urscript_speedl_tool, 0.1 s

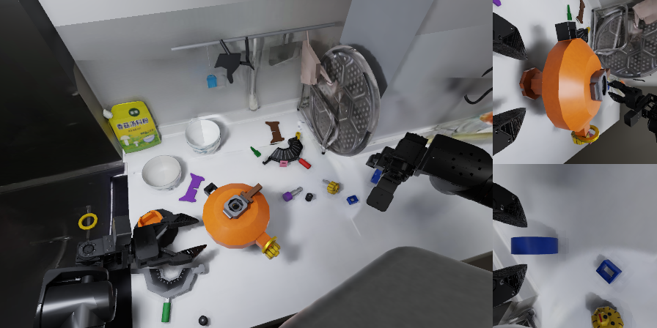R 412 688 445, 28 87 41, -83 0 55, 52. L -118 688 250, 87 34 35, 38 0 -93, 66. Camera 766, 0 83 56, 100 0 0

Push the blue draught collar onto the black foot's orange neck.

speedl(in_tool([-0.004, 0.002, 0.028, 0.00, 0.00, 0.00]), a=5) # right
rq_move(110) # right
speedl(in_tool([0.000, 0.000, 0.000, 0.00, 0.00, 0.00]), a=5) # left
rq_move(72) # left
